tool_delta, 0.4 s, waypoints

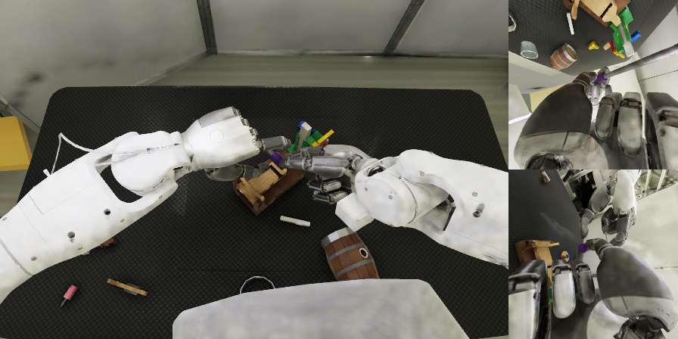R 53 568 280, -97 22 7, -23 -86 -46, 16, tips -37 -85 196, -35 -107 196, -18 -77 99, 1 -78 93, 19 -85 82. L 30 557 286, 58 78 25, 60 -61 52, 31, tips -47 78 197, -46 117 198, -21 74 101, -1 77 95, 18 83 84. Camera 786, 0 91 42, 100 0 0

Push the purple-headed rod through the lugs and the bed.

R500500500500500500484t500500500 L498500511501500500503t500500500i500500500l500500500
